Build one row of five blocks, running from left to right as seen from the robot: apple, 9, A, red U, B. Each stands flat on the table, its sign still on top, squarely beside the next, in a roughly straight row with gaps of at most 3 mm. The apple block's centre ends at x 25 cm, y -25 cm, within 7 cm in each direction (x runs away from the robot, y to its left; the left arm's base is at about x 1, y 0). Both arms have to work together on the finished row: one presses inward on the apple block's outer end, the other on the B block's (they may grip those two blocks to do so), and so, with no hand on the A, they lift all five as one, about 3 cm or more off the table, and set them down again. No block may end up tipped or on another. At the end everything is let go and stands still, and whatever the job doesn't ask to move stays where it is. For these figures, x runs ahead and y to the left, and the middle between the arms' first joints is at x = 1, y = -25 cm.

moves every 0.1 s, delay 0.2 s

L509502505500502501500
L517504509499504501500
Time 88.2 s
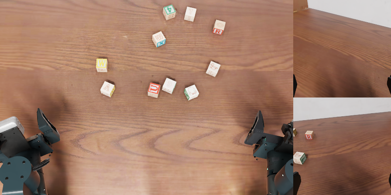C571 R579686298520527594598502479095 L429687296467525591592489537095

L523508512497510503500
L521511512495513505500
L519510511495516507493
L522510512494520508493
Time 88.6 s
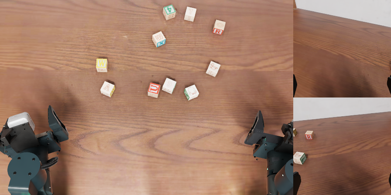C571 R579686298520527594598502479095 L435687299475525593595490529095

L524510512494523509494
L526510512493525509500
L529503512495527509495
L531495514498528509500
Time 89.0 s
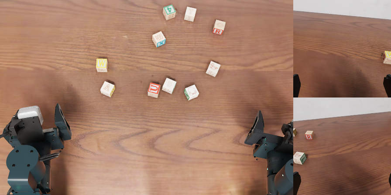C571 R579686298520527594598502479095 L440690303488529595599497514086

L532487515500529509495
L531483516501529509500
L530484515501529509495
L530487515501528509500
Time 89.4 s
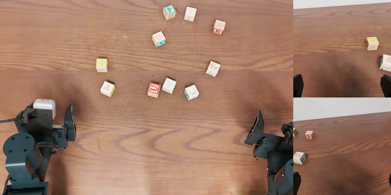C571 R579686298520527594598502479095 L447693307509537592599503489080

L530489514502528509500
L529489515502528508500
L530490514502529508494
L532489514502529508494
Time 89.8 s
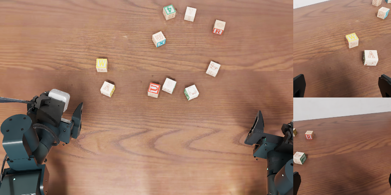C571 R579686298520527594598502479095 L455695311529544585593507464076

L533489513503530508494
L534490512503530507500
L532491512503530507495
L531491512503529507500
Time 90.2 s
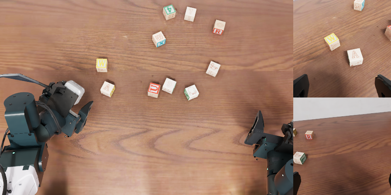C571 R579686298520527594598502479095 L462697315546552571581508441068

L530490513504529506500
L529490514505528506500
L529491514505528505500
L528492514504528505500
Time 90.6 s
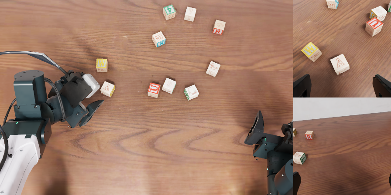C571 R579686298520527594598502479095 L470699318560560553562508422064

L528492515504528505500
L528492516505528504500
L528492516505528504500
L528494515505528503500
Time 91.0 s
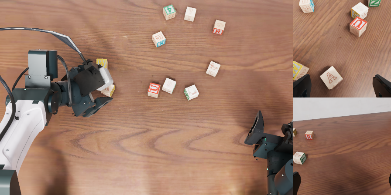C571 R579686298520527594598502479095 L477700321567567533540505409064

L528494515505528503500
L528495515505527502500
L527496516505527502500
L526498516504527502500
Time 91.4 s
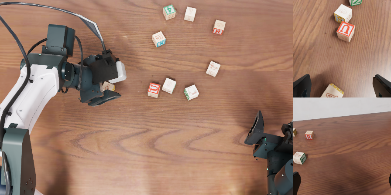C571 R579686298520527594598502479095 L485701324569572511515501401064

L527501517504526502500
L528504518505526503500
L528506516505521502500
L526509515506516501500
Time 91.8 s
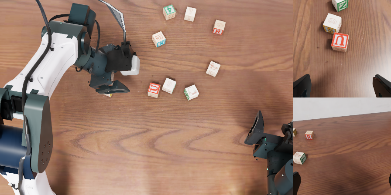C571 R579686298520527594598502479095 L492702328566575491490496401064

L520512509504510500500
L514513504502506499500
L511513501501503499500
L509510501
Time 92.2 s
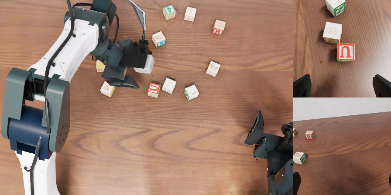C571 R579686298520527594598502479095 L499706331562577482476497403064

L507511498
L505514494
L505515493497501499500
L505514493497501500500
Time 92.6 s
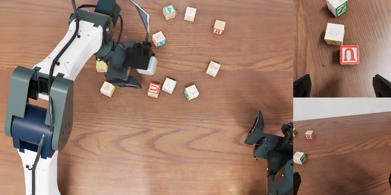C571 R579686298520527594598502479095 L501708332562577484474500403064

L506514493497501500500
L505513494497500500500
L504511494497500499500
L503508495497500499500
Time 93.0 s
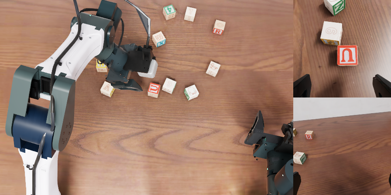C571 R579686298520527594598502479095 L501710331561577483474500404064

L503507496497500499500
L503506497
L504506497
L504506497
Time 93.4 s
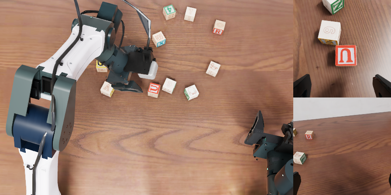C571 R579686298520527594598502479095 L501711330561577483474499403064

L503506497
L503506497
L504506497
L504506497
L503506497
L504506497
L503506497
L504506497
L504506497
L503506497
L503506497
L504506497
L504506497
L504506497
L503506497
L503506497
L503506497
L504506497
L504506497
L503505497
L504503497
L504503497
L504503497
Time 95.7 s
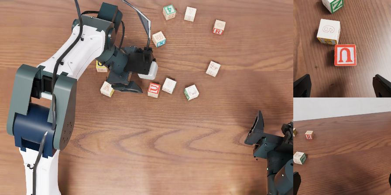C571 R579686298520527594598502479095 L501712330561577482474498403064

L504503497
L504503497
L503502497
L502501498
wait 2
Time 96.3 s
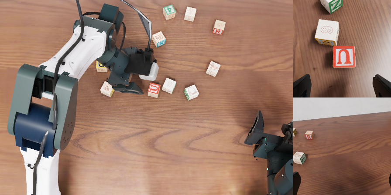C571 R579686298520527594598502479095 L502712330561577481474497403064

hold
L505506498
L509511496499500500500
L514517493
L516520492497500500500
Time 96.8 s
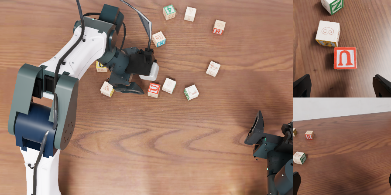C571 R579686298520527594598502479095 L503713330562576482474498403064

L513519493
L509518495
L505513497
L504509498
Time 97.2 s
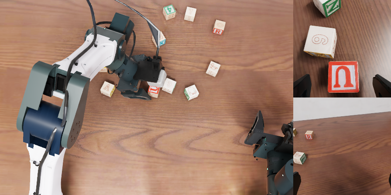C571 R579686298520527594598502479095 L508720328562576480473497404064

L502504499499499500460
L501502499499499500460
L501500500500500500466
L500501500500500500480
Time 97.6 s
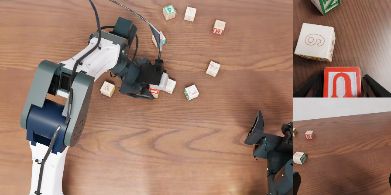C571 R579686298520527594598502479095 L509723327562576480474496404036

L500501500500500500481
L500501500500500500481
L502483504502500499490
L503465508505500498490
L504452499505498498490
L506439493507497498490
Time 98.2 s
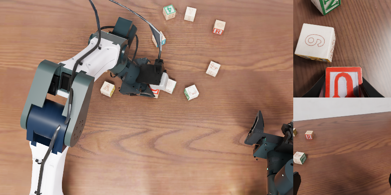C571 R579686298520527594598502479095 L509723326562575479474494404029

L509445480507494498490
L509463468505491499490
L507482464501489501490
L506489462499487502490
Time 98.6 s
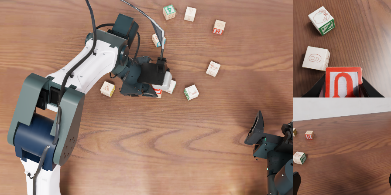C571 R579686298520527594598502479095 L511710322564575484476499403029

L506488464501485502490
L504487474501487501490
L504487477501487501490
L504491479501487501490
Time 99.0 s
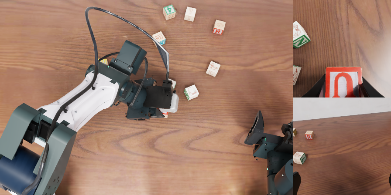C571 R579686298520527594598502479095 L514709307566575489485499401029

L503493478501488502490
L503493483502489502490
L501496490502491501490
L501498492503493501490
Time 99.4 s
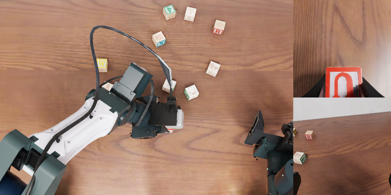C571 R579686298520527594598502479095 L517709297566575494493498400029

L500503496502495501490
L500505499502496502490
L499505502503497502490
L499505503503497502490
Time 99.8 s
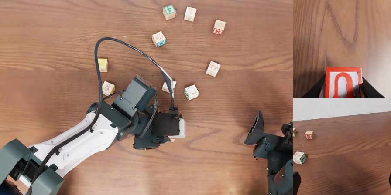C571 R579686298520527594598502479095 L518711293566575496498496400029

L498506503502497502490
L498507503502498502490
L498508502502498502490
L498508502502498503490
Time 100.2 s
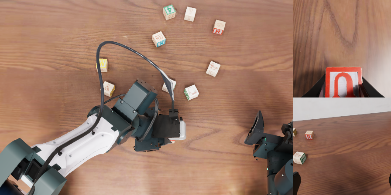C571 R579686298520527594598502479095 L518713292566575497499497400029

L498508502501498503490
L499505504502498502490
L499503504502498502490
L499500504503499502490
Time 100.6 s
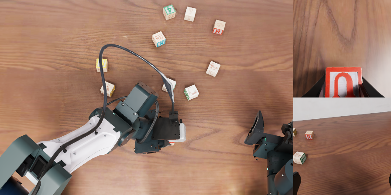C571 R579686298520527594598502479095 L518716291565576496499495400029

L499499505503499502490
L498499505503499501490
L498499505503499501490
L498499505503499501490
L498499505503499501490
L498499505503499501490
L498499505503499501490
L499499505
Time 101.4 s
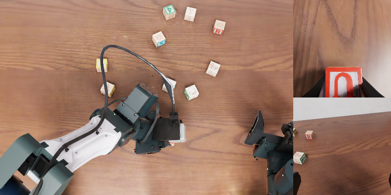C571 R579686298520527594598502479095 L518717291565576496499495400029

L499498503
L500498502
L500498502
L500498501
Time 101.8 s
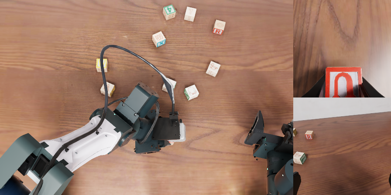C571 R579686298520527594598502479095 L518717292564577497500496400029

L501497501
L501497501
L500497501
L500497501
L500497501
L500497501
L501497501
L501497501
L501498501
L501497501
L501497501
R494502508 L503505500
R487503515499499500500 L505512499500501501490
R481507524495497499494 L505516498
R482510528491498499494 L506518496498501502490
R483508527491498499500 L507513498
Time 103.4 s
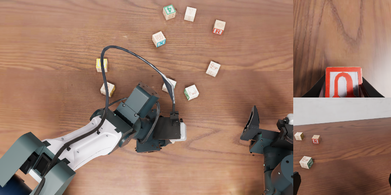C571 R575683302515524596599502484094 L519718293564577499500498400029

R481500529492496499492 L505511497
R478490532495495500492 L503510497
R474491535494493500500 L502509497
R479492525496494501500 L501507497
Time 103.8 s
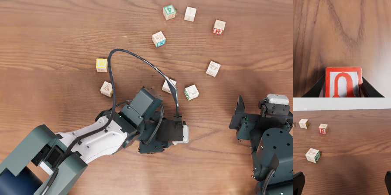C571 R568689311510536593599497490085 L520722293564577498498499400029

R477493526496492501492 L501506497498500501532
R473493530496490501492 L501505497498500501532
R467493537494488500500 L501504497498500501521
R474496525496490500500 L501504498
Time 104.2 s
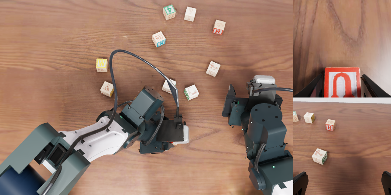C571 R563690320506545589600495495078 L521723292564577498498499400049

R474495525496490500492 L501504498
R471498528493489499492 L501504498
R467500534491487499500 L501503498
R465501535491486499493 L503492500499500500500
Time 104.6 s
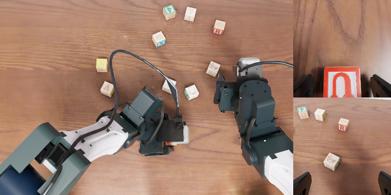C571 R556692328499553585600495504070 L521723292564577498498499400060

R464501535491486499492 L506481503500500499500
R464501534491486499500 L509470506502500497500
R464500534492486499500 L510456513505497495500
R463500535492486500500 L507447517506495494500
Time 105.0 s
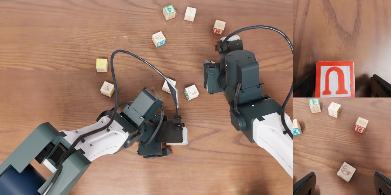C571 R547695339492564576599494516062 L519723291561579495499495400060

R463501534492486500500 L504446518505494495500
R463502534491486500500 L497453521504489496500
R463502534491485500500 L491461525504484496500
R465501532493486500500 L487468524503483497500
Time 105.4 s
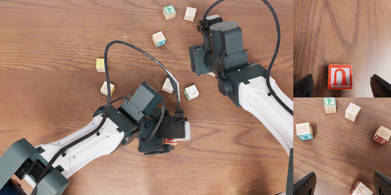C571 R538697350485574566596495528062 L520712292563578499501497400060

R465502531494487500500 L479477523501480499500
R465504530493487500500 L471486522499477500500
R467506527495489501500 L465493521498475501500
R471507523497491501500 L461499518497474502500
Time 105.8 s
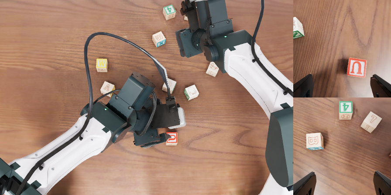C571 R529699360479581555592498538062 L515704299564576511517500402060

R475508515499494501500 L463498520498474502500
R477509512500495501500 L464494522499473501500
R481515504499497501500 L464493524499473501500
R484520500 L463494524499473501500
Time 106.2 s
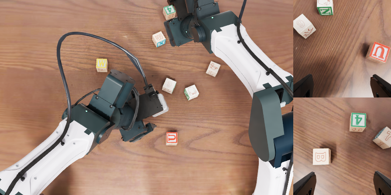C571 R522702366476583550590499544062 L504704304558578525541499409060

R488524496498499500500 L463495523499473501500
R491530491496500499500 L463496521499473501500
R494529490495500499500 L462495521499473501500
R496524492496500499500 L462495522499473501500
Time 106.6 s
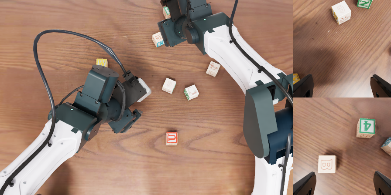C571 R518704367474582551589499546062 L493702311549579538563499422060

R497517494497501499500 L463493525499473500500
R497514496 L465490529500473500500
R497514495 L470490528500477500500
R497514495 L474492528500482501500
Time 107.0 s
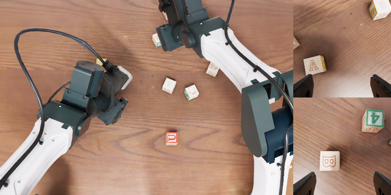C571 R518708366475583549589500546062 L483703317538580547579498439060

R498515495 L479493523501487501500
R497514496 L482494520502491500500
R497514495497500499500 L487498515502495500500
R497514495497500499500 L490503512502497500500
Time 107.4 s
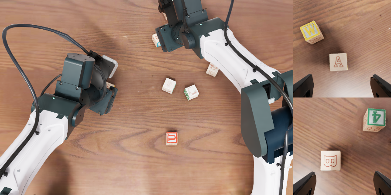C571 R518708366474583549589500546062 L474703323527582551589498455060

R497514495497500499500 L496506506
R497514495497500499500 L498509500
R497514495497500499500 L499512495498500501500
R497515495497500499500 L500512495
